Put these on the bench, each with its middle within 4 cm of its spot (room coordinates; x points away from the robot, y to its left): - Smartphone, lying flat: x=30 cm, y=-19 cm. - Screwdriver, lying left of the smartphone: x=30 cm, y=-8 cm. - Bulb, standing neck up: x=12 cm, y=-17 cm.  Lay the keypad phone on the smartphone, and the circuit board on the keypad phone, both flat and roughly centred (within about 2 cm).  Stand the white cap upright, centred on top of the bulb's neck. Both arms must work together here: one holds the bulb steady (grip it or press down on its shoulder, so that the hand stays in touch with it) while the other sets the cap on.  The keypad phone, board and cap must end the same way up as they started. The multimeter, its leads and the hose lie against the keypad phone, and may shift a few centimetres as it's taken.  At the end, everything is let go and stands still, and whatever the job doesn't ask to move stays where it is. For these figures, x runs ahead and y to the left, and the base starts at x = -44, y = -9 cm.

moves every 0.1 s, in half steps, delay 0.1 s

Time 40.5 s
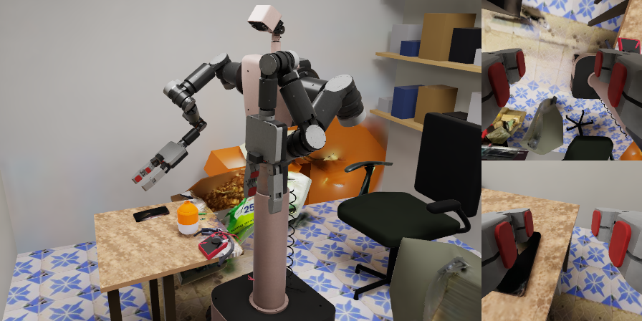C520 R381697710432553449441502581089e439602721 L516642545497600501446498584106e549589538 E500554

hold
hold
hold
hold
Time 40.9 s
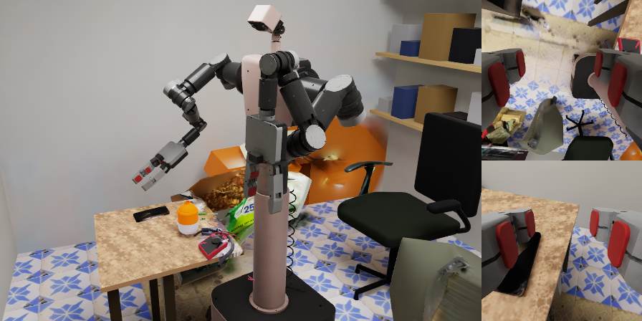C520 R381697710432553449441502581089e439602721 L516642545497600501446498584106e549589538 E500554

hold
hold
hold
hold
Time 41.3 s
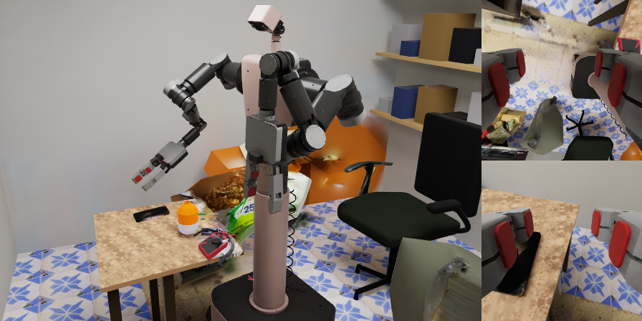C520 R381697710432553449441502581089e439602721 L516642545497600501446498584106e549589538 E500554

L498502503e500502500
L488512516504504500500e500510504
L476528535511510502500e497522508
L466542552514512504500e500534512
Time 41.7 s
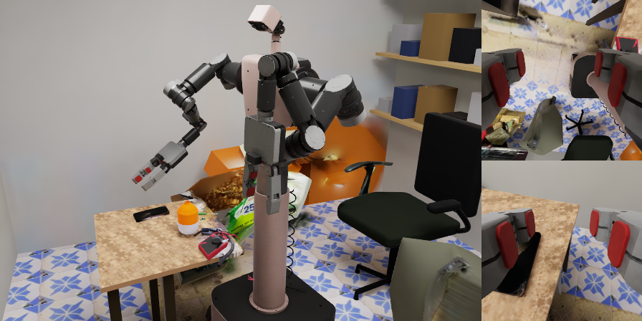C520 R381697710432553449441502581089e439602721 L514643547497600503448495585106e549591539 E500554

L459552566517516506500e499544516
L450562580521520508500e501554522
L442568593523520512500e504562528
L438574603525522513500e508568533
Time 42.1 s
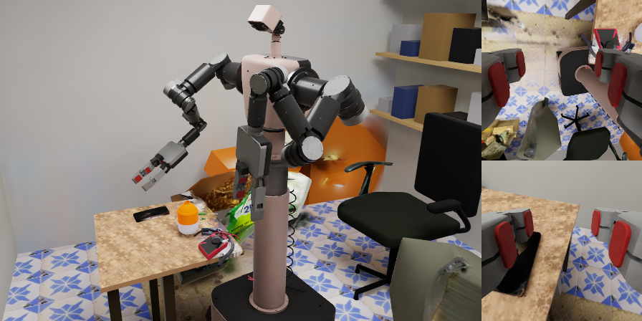C520 R381697710432553449441502581089e439602720 L504655562492598518460480590106e549600543 E500554

L434578610525522516500e512570538
L431580615525522520500e519576545
L432580618524522526500e526580554
L434580617521520527500e532578558
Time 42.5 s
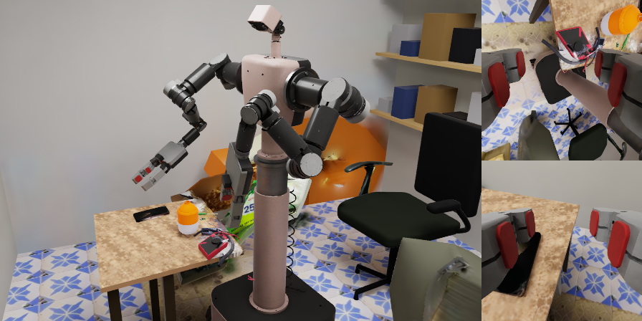C520 R381697710432553449441502581089e439602720 L488671585482591537481460589106e552615551 E500554

L436576618519520530500e536574563
L439574613515518533500e544570570
L443570606511514535500e550566576
L449564600507512538500e556558580
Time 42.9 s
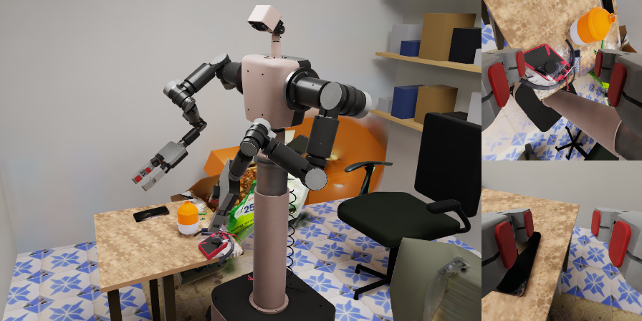C520 R381697710432553449441502581089e439602721 L473686609467579551506448585106e560631565 E500554

L456560593503510537500e560550582
L463554583498508537500e560540582
L470546575496506537500e563532584
L478538566492504535500e563522584
